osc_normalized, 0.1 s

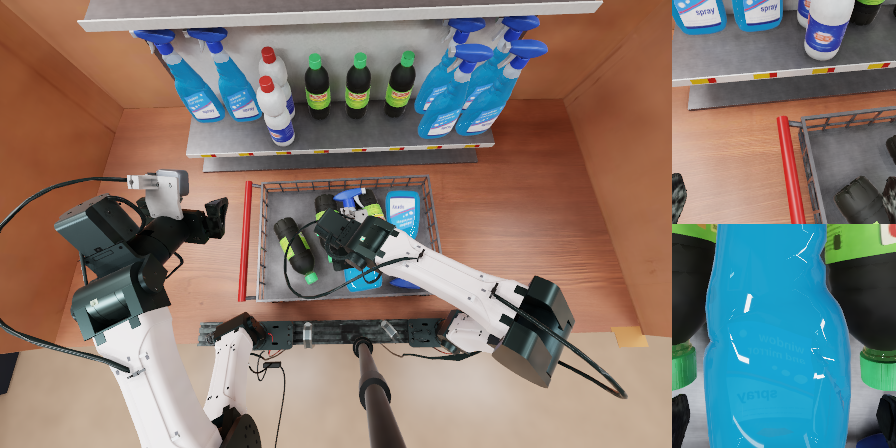R 199 -28 123, 17 -5 -98, 15 -99 8, 92. L 270 296 310, 80 -12 -59, -13 -99 2, 92. Camera 64 27 792, 30 1 -95, -2 -100 -1

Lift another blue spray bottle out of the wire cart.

[-0.001, 0.003, -0.003, 0.006, 0.002, -0.002, -1.00, 0.000, 0.000, 0.000, 0.000, 0.000, 0.000, -1.00]
